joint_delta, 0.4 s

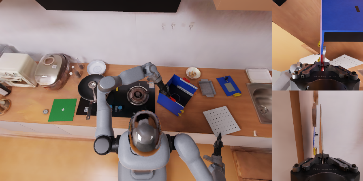R joints 35 -60 -122 93 -36 9 55, 124 -639 39, 92 -40 0, 0 -1 100, 4. L joints 146 84 -99 -66 108 -1 -68, 379 -239 209, -50 -58 -64, 76 -65 0, 6. Camera -138 24 1257, 49 1 -87, -2 -100 -2

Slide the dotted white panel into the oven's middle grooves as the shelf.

R470580518431424624578496 L500500500500500500500494
